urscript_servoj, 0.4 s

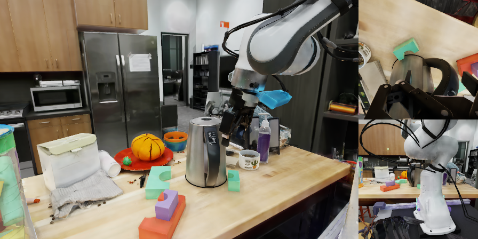R joints 7 -42 -3 -171 4 140 -9, 333 36 182, 17 9 -98, -18 98 6, 88. Camera -25 515 408, 76 -60 -26, -62 -78 -2
servoj([0.1148, -0.7392, -0.0550, -2.9876, 0.0737, 2.4441, -0.1582])
rq_move(0)

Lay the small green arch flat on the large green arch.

servoj([0.2032, -0.5036, -0.4767, -3.0202, 0.0107, 2.7473, -0.8757])
